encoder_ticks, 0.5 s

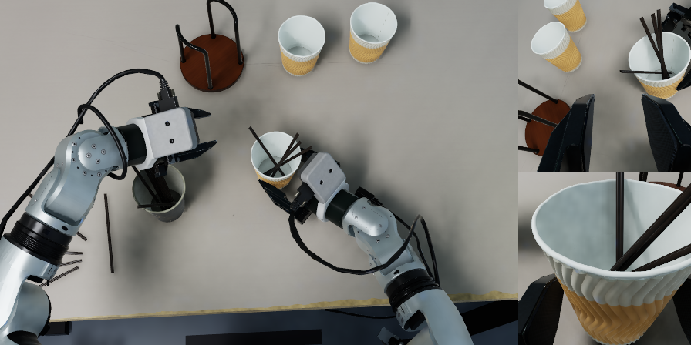R joints -41 -39 46 29 45 -7 26, 379 -44 39, 60 76 -26, 79 -62 0, 62. L joints -66 50 -42 14 -30 16 -48, 388 55 160, 40 -75 -52, -90 -24 -35, 32. Camera 65 -18 939, 32 0 -95, 1 -100 0
1581,1606,2571,2382,2558,1970,2349,62,1295,2615,1565,2208,1710,2233,1504,32

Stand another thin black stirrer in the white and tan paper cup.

1581,1606,2571,2382,2558,1970,2349,59,1253,2734,1541,2258,1780,2114,1329,33
